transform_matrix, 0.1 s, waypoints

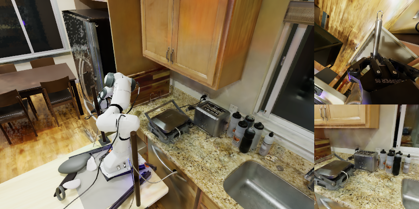R 96 573 -59, -16 -14 -98, 81 55 -21, 18. Camera -319 -803 1060, 51 67 -55, 80 -60 0
matrix: -0.566 0.809 -0.159 0.096 0.824 0.549 -0.141 0.573 -0.027 -0.211 -0.977 -0.059; gripper: 0.018

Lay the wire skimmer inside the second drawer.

matrix: -0.584 0.799 -0.144 0.104 0.812 0.572 -0.118 0.567 -0.012 -0.186 -0.982 -0.099; gripper: 0.000
